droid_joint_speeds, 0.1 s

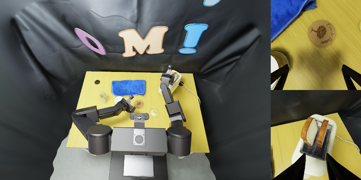R joints -40 12 22 -86 5 -33 86, 583 -256 255, 62 -33 -71, -35 -93 13, 37. L joints 41 -37 -80 110 51 33 -50, 387 79 93, 41 -34 -85, -63 -77 0, 99. Camera -177 4 1264, 53 2 -85, 2 -100 -1

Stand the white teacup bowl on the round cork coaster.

[-0.54, -0.59, 0.07, 1.32, 0.75, -0.76, 0.08, 0.63, -0.23, -0.58, 0.50, -0.02, 0.29, -0.29, 0.03, 0.00]
